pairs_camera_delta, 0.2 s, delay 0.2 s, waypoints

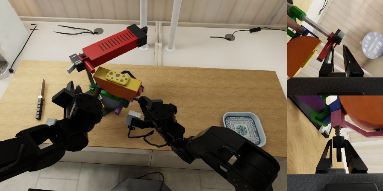R -2 22 703, -45 -54 71, 24 -84 -49, 24. L -199 -26 549, -28 -64 71, -54 -50 -67, 19. Camera 774, 0 -53 -85

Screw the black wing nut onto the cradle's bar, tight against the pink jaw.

R: position x=-6 y=+0 z=+0 rotation rx=-0.2 ry=+0.0 rz=-0.1 grip=-10 | L: position x=-1 y=+0 z=-1 rotation rx=+0.0 ry=+0.0 rz=+0.1 grip=+1
